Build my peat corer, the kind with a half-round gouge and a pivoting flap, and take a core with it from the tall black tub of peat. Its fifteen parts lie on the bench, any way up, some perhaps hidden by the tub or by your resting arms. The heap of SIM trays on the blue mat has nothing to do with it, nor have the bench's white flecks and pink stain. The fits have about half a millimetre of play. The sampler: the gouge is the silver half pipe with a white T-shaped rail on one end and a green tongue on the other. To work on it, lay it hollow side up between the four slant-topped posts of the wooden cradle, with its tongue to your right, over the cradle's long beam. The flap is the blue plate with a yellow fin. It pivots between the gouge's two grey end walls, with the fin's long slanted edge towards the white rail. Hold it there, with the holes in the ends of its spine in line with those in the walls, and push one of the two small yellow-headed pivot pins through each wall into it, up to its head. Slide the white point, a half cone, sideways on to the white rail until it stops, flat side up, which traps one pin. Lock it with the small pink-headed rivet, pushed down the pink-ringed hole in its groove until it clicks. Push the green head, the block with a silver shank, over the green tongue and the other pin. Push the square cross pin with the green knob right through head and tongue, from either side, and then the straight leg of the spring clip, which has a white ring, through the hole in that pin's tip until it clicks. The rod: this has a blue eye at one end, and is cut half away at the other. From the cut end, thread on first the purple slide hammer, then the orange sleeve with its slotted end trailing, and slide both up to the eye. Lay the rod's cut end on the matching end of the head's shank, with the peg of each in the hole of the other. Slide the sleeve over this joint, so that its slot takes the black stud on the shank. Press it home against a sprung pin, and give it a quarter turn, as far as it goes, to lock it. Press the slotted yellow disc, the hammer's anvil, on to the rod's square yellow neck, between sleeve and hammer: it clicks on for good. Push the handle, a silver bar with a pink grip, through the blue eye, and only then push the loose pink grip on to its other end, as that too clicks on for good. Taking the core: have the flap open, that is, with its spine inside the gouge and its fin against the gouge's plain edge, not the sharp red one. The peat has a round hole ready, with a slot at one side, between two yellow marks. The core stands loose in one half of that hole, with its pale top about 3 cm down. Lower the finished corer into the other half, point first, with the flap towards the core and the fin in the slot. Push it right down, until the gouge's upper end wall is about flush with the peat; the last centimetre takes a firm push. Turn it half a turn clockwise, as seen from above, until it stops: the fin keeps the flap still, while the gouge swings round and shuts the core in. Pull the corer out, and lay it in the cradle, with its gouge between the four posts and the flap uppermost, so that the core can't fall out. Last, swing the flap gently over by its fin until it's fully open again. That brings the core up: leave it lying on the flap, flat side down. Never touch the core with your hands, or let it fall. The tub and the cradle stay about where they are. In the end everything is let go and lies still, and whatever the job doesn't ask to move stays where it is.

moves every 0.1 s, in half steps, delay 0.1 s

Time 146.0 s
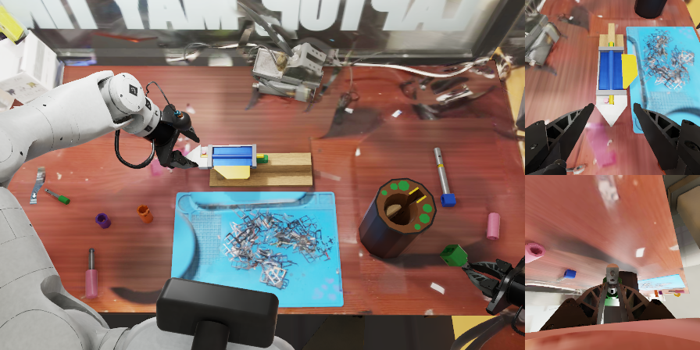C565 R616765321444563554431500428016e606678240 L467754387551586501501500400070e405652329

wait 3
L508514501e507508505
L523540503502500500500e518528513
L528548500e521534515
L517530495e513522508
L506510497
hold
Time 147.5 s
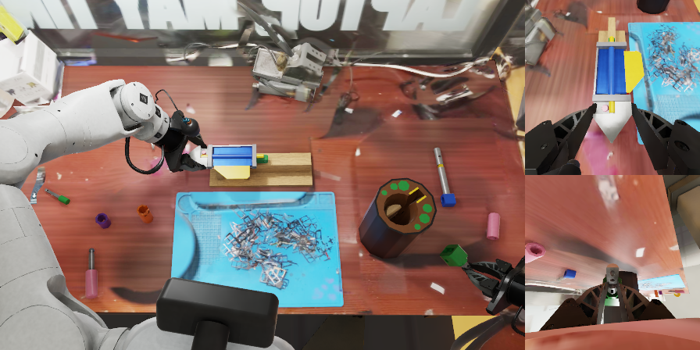C565 R616765321444563554431500428016e606678240 L471760387551586501501501400059e407656331

L500500500500500500460
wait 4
R510494496500502498490e502492498
R537476492497504492490e505474495
R573448489496508484490e511448494
R596418493494508477490e512422496
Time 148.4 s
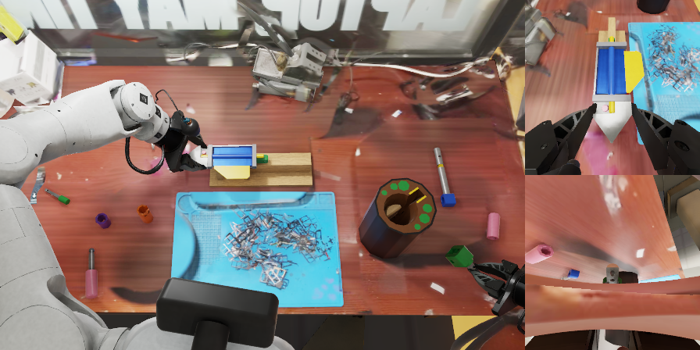C565 R623761320449567554429502430016e607672241 L471760387551586501501501400059e407656331

R600396507491504471490e511404508
R586378533493500467490e506392527
R554366571495492466490e500380555
R505374611489480465490e490378591
R444400644490470473490e479402613
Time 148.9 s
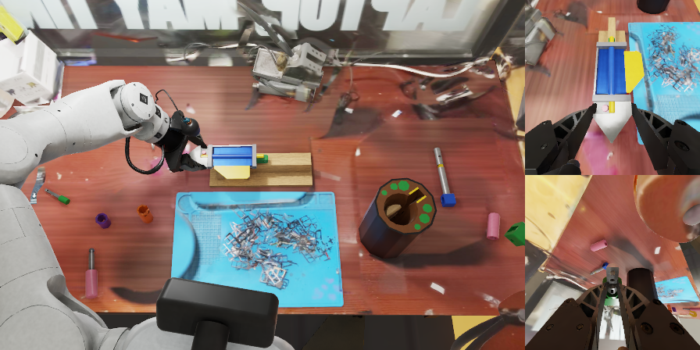C565 R640733329467580550432516429016e608651247 L471760387551586501501501400059e407656331

R389450643487466484490e468434622
R345484646488460490490e460456630
R314518628488460498490e455480626
R303542602486464504490e453500615
R314550569487468506490e456512596
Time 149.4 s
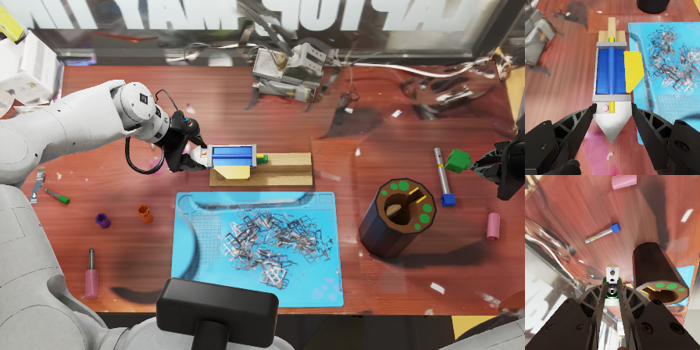C565 R602725366462588529462514409016e599636278 L471760387551586501501501400059e407656331

R351546542489474508490e464516570
R406530521495486505490e478512542
R465514508e492506515
R490504502
hold
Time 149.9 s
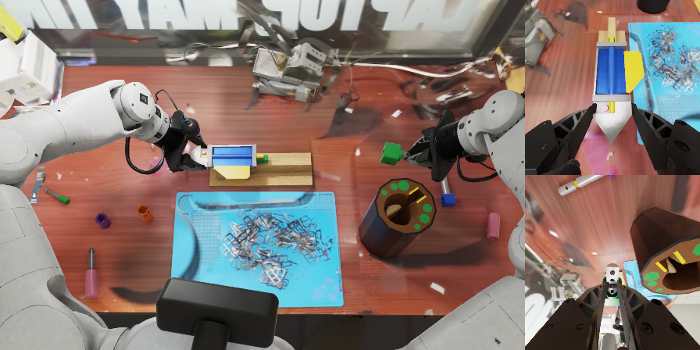C565 R581732372457588520473508404016e592639291 L471760387551586501501501400059e407656331

hold
hold
R489504510500498498490e492506513
R464520532497490496490e476518540
R424542558497482492490e451540572
R375566568495476493490e429562592
